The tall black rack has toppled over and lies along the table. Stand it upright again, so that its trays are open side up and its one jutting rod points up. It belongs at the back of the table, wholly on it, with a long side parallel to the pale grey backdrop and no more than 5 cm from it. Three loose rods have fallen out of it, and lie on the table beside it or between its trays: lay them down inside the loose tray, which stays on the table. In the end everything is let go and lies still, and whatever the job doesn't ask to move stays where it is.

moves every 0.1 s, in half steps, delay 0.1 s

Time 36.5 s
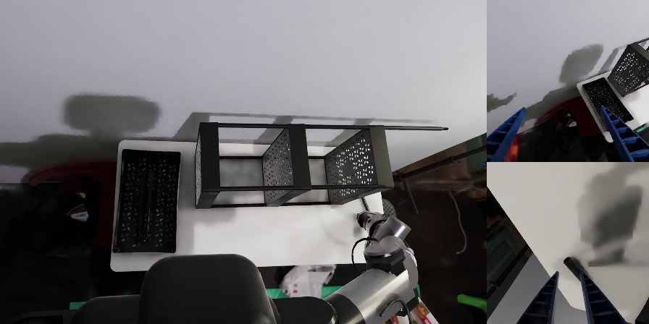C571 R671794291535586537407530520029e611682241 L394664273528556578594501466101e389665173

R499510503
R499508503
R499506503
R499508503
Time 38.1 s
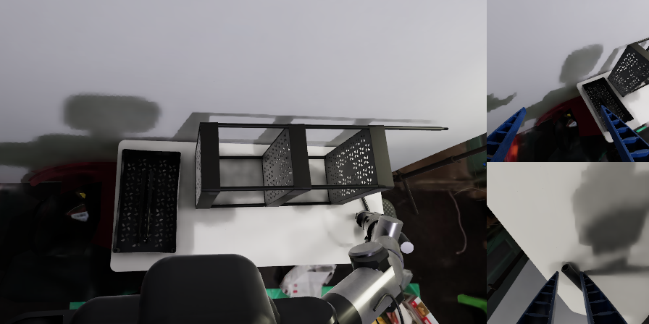C571 R671797291535586537407530520029e607689241 L394664273528556578594501466101e389665173

hold
hold
R494502502500500500493
R493504503502500499493
R494504502503500501491
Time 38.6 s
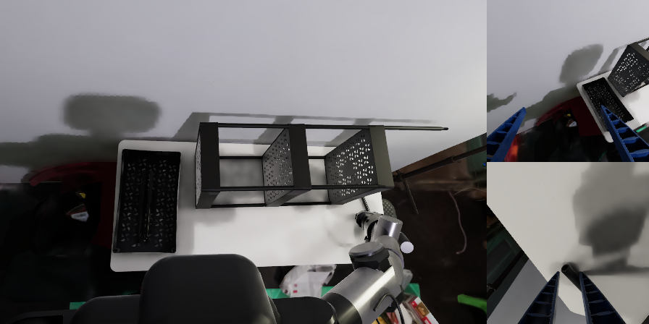C571 R671797292535586538407530519025e607689241 L394664273528556578594501466101e389665173

R499502498501502502495
R500502496498500501494
hold
R500502500500500500495
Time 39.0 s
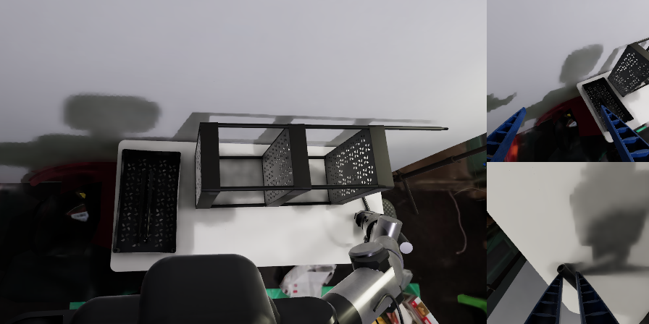C571 R670797292535586538406529520017e607689241 L394664273528556578594501466101e389665173

hold
R499502498500500500486
R499502498500500500486
R499502498500500500488
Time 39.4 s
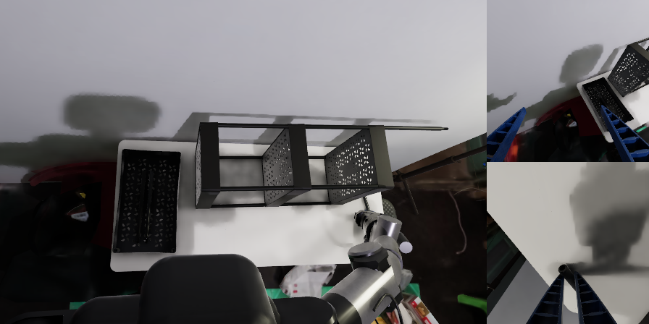C571 R670797292535586538406529520014e607689241 L394664273528556578594501466101e389665173

R499502498500500500488
R499502498500500500488
hold
hold
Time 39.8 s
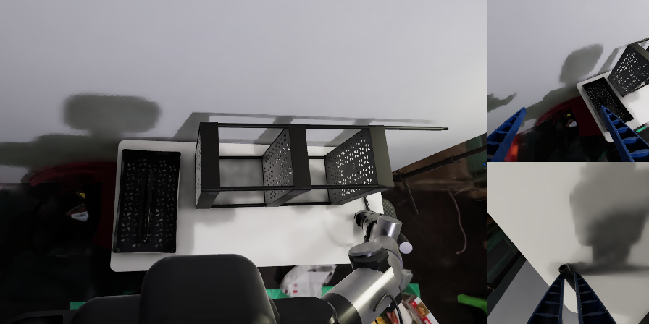C571 R670797292535586538406529520013e607689241 L394664273528556578594501466101e389665173

hold
hold
R495500474500508504490
R487498449499518509490
R473498433499528513490
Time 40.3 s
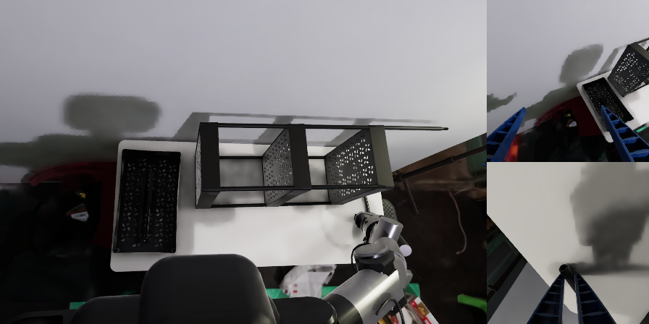C571 R670797289535586537407528523013e609686239 L394664273528556578594501466101e389665173

R462496433501534515490
R451496437504540516490
R445496439504546516490
R438498444506548515490
